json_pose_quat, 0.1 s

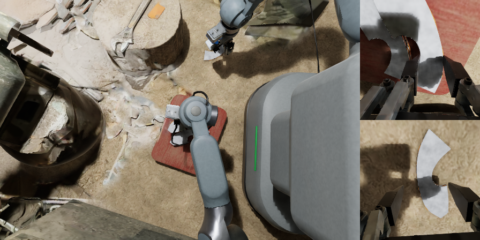R 156 -424 58, 0 0 -100, 60 -80 0, 63. L 262 -104 120, -3 -4 -100, -8 -100 4, 30. Camera 301 -15 1058, 2 -9 -100, -100 -5 -1
{"right": {"position": [0.156, -0.424, 0.058], "rotation": [0.002, -0.948, -0.319, 0.000], "gripper": 0.063}, "left": {"position": [0.262, -0.104, 0.120], "rotation": [0.020, 0.999, -0.043, -0.013], "gripper": 0.030}}

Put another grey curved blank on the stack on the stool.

{"right": {"position": [0.156, -0.423, 0.035], "rotation": [0.001, -0.949, -0.316, -0.001], "gripper": 0.048}, "left": {"position": [0.257, -0.073, 0.114], "rotation": [0.007, 0.999, -0.047, -0.003], "gripper": 0.000}}
